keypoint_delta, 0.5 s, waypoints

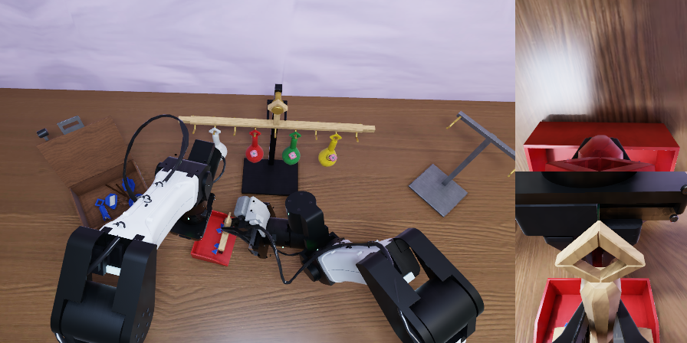R -48 762 277, -94 28 21, 23 1 97, 14. L -127 794 289, -11 99 2, 24 0 97, 14. Camera 849, 2 88 47, 100 -2 0

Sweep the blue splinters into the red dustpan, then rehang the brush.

R499498500504502518498501491 L500503500496500485502500511
